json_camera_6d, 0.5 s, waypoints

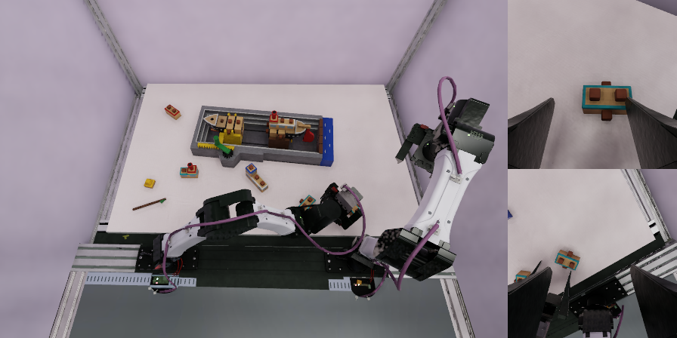R 457 -9 766, 27 6 96, 84 47 -27, 86. L 317 114 926, 81 -37 45, 56 73 -39, 78. Camera 935, -2 -48 -88
{"right": {"position": [0.457, -0.009, 0.766], "rotation": [0.468, -0.880, -0.081, 0.841, 0.472, -0.266], "gripper": 0.086}, "left": {"position": [0.317, 0.114, 0.926], "rotation": [0.184, -0.572, -0.799, 0.560, 0.729, -0.394], "gripper": 0.078}}

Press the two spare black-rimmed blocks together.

{"right": {"position": [0.456, -0.009, 0.765], "rotation": [0.468, -0.880, -0.081, 0.841, 0.472, -0.266], "gripper": 0.087}, "left": {"position": [0.341, 0.117, 0.911], "rotation": [0.142, -0.563, -0.814, 0.526, 0.740, -0.420], "gripper": 0.079}}
